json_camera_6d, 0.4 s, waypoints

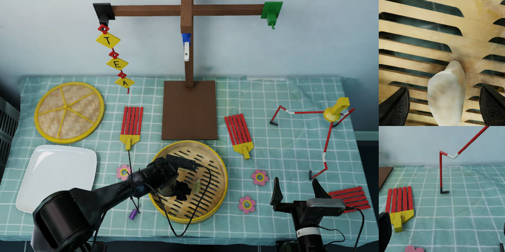R 297 160 790, 2 -78 62, 100 2 -1, 99. L -65 208 902, 0 41 91, 97 23 -10, 62. Camera 949, -1 -41 -91
{"right": {"position": [0.297, 0.160, 0.790], "rotation": [0.002, -0.621, -0.783, 1.000, 0.021, -0.013], "gripper": 0.099}, "left": {"position": [-0.065, 0.208, 0.902], "rotation": [0.248, -0.882, 0.401, 0.969, 0.227, -0.101], "gripper": 0.062}}

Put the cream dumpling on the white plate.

{"right": {"position": [0.297, 0.160, 0.790], "rotation": [0.002, -0.621, -0.783, 1.000, 0.021, -0.014], "gripper": 0.099}, "left": {"position": [-0.065, 0.210, 0.904], "rotation": [0.255, -0.881, 0.400, 0.967, 0.230, -0.108], "gripper": 0.060}}
